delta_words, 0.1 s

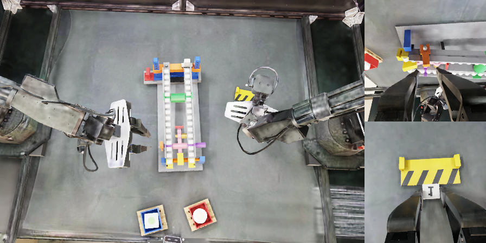R 214 769 287, 12 79 60, 98 0 -20, 23. L -79 652 147, 49 87 2, -4 0 100, 24. Camera 784, 1 96 29, 100 -1 0

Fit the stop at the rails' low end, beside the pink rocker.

R up 17 tipaway 0 close 23 L right 0 tipaway 0 open 1
